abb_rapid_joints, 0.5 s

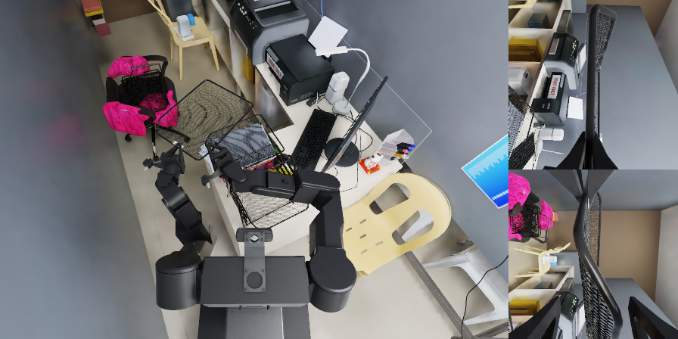R joints -66 9 72 -106 19 19 49, 456 160 411, 75 66 -1, 1 0 100, 56. L joints 32 0 19 128 64 67 -48, 483 286 401, 99 -11 0, 0 0 100, 4. Camera -105 2 1251, 50 0 -87, 0 -100 0
T_ROB_R: MoveAbsJ [-66.4,9.0,71.6,-106.2,18.8,19.2,49.2], vmax, fine, tool0;
T_ROB_R: g_MoveTo 55.7;
T_ROB_L: MoveAbsJ [32.5,-0.1,19.0,128.1,63.8,67.2,-47.6], vmax, fine, tool0;
T_ROB_L: g_MoveTo 4.3;

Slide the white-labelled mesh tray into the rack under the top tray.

T_ROB_R: MoveAbsJ [-67.3,7.5,71.7,-102.9,19.8,18.6,47.6], vmax, fine, tool0;
T_ROB_R: g_MoveTo 56.3;
T_ROB_L: g_MoveTo 0.0;
